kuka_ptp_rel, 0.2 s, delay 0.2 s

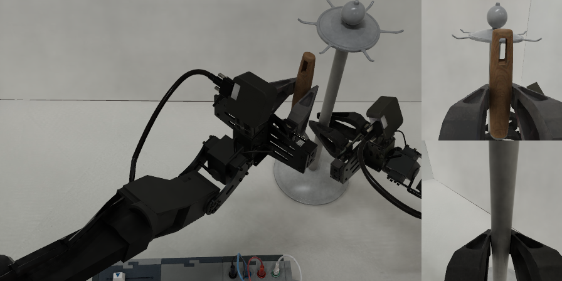R joints -4 37 15 -64 -58 33, 550 -168 160, 66 73 -18, 74 -67 0, 16. L joints -41 16 14 0 -30 -1, 467 -102 346, 77 -64 -1, -64 -77 0, 21. Camera 11 0 895, 56 3 -82, 2 -100 -2

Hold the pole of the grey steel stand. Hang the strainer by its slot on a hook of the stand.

R: GRIP(0.0)
L: PTP_REL {A1 0.02, A2 0.69, A3 -1.53, A4 0.03, A5 0.76, A6 -0.04}
L: GRIP(0.0)
